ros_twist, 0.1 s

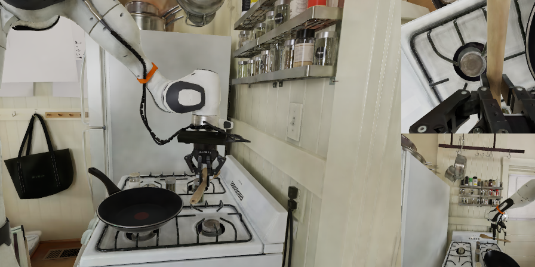R 547 -123 151, 0 -2 -100, -59 80 -2, 19. Camera 76 -650 438, 64 75 -18, 77 -64 3

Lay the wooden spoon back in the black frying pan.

twist: {linear: {x: -0.128, y: 0.031, z: -0.034}, angular: {x: -0.11, y: 0.12, z: 0.30}}
gripper: {position: 0.000}
